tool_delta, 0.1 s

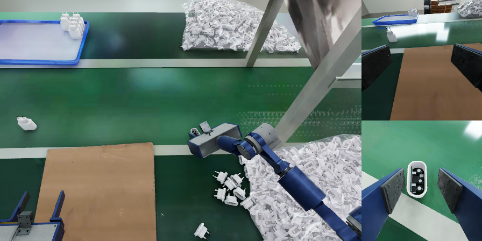R 85 804 438, -32 76 57, 87 0 50, 46. L -358 703 176, -6 37 93, 100 4 5, 86. Camera 842, 2 85 52, 100 -3 0

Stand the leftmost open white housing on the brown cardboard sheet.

R496500507501500500497
